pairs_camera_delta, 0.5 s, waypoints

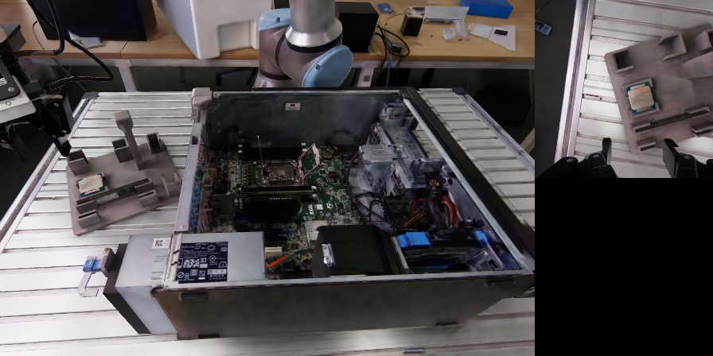R -367 -45 492, -2 69 72, 98 -13 16, 57. Camera 464, 3 -69 -72

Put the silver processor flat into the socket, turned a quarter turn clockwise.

position x=-12 y=-20 z=+34 rotation rx=+0.4 ry=-10.7 rz=-11.3 grip=+1
